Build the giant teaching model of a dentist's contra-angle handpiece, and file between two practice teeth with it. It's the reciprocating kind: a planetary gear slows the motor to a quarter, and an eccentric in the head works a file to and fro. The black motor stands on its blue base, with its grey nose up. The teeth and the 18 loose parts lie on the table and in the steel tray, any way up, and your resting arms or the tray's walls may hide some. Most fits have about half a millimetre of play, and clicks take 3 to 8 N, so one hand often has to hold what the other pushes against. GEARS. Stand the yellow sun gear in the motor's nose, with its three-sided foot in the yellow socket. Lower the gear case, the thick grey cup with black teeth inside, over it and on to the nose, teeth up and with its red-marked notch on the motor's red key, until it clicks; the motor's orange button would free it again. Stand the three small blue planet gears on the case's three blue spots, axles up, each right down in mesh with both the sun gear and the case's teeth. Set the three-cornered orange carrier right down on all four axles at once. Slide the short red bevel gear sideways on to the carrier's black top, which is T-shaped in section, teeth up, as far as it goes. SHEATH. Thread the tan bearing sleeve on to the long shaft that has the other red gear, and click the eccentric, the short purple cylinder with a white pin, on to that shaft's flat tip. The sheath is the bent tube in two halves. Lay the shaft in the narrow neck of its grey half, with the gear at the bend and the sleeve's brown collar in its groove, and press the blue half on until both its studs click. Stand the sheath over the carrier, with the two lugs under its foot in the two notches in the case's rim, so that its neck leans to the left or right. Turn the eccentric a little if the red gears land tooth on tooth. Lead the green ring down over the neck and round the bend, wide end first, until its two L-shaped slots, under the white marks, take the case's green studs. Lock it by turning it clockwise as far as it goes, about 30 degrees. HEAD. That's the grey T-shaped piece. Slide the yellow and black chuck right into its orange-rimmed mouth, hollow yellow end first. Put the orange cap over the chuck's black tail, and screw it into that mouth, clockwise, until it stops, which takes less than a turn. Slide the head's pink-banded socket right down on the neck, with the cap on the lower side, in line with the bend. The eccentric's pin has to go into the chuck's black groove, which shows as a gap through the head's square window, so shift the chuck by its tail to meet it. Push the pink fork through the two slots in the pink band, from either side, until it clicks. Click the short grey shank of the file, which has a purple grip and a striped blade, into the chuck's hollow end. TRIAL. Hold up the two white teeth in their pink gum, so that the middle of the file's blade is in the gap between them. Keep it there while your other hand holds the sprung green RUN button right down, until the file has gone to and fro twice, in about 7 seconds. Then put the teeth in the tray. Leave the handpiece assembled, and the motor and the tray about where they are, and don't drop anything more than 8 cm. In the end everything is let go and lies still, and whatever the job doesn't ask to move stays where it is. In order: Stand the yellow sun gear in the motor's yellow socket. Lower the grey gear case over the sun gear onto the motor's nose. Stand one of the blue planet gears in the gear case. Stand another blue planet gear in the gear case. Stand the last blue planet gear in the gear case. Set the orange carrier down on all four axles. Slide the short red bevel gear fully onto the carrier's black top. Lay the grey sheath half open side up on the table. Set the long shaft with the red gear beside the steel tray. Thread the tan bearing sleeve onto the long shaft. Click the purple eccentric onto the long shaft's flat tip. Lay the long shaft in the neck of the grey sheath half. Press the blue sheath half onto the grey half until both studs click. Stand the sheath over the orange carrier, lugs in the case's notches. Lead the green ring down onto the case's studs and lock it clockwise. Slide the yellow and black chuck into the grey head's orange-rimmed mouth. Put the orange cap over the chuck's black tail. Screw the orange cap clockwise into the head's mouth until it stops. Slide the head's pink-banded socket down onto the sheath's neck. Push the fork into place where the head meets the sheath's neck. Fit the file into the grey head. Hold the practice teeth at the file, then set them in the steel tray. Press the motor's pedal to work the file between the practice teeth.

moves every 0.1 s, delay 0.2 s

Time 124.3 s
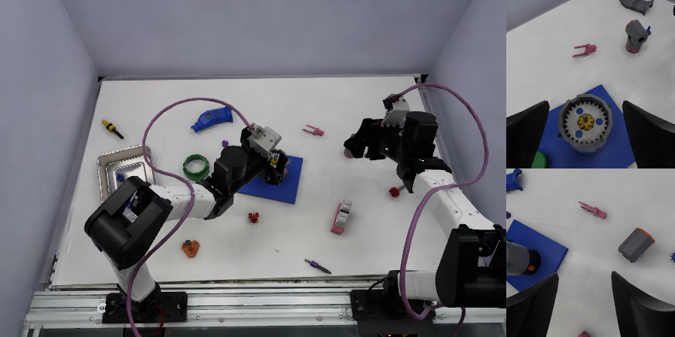C560 R570706390459550577591533527059 L518708382566515573574502433081

R537509524483523493500
R538510523483522492500
R537512522483522491500
R537513520483521490500
